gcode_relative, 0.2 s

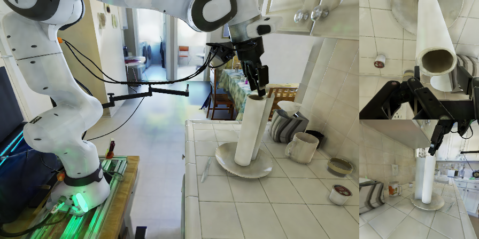R 601 57 307, 38 3 -93, -7 100 0, 55. Camera 341 -504 490, 1 89 -46, 100 -1 1

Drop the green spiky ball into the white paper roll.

G91 G1 X-0.6 Y0.0 Z2.5 A0.0 B0.0 C0.0 S54.6
